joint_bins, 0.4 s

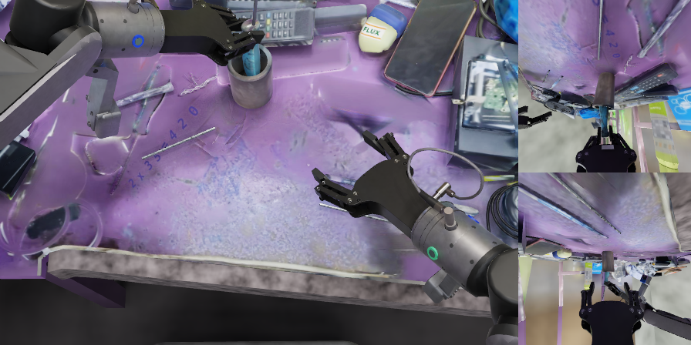R joints 81 69 -127 -127 -108 4 27, 393 -104 134, 69 52 -50, -60 80 0, 69. L joints -66 36 82 -72 114 -24 28, 553 12 151, 33 -76 -57, 86 49 -16, 18. Camera 151 9 851, 30 -1 -95, -1 -100 1

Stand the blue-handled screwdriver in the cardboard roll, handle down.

128 128 128 128 128 128 128 255 130 126 129 132 129 132 129 0
